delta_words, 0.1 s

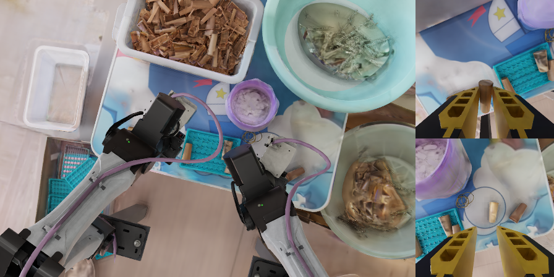R 127 894 16, 20 91 36, 89 -2 -46, 31. L -86 894 92, 19 95 24, 81 -2 -58, 20. Camera 963, 0 100 9, 100 0 0

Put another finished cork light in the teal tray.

R right 26 down 8 near 14 tipaway 1 cw 6 open 1 L right 8 up 1 near 10 tipaway 1 ccw 13 tipleft 1 close 12
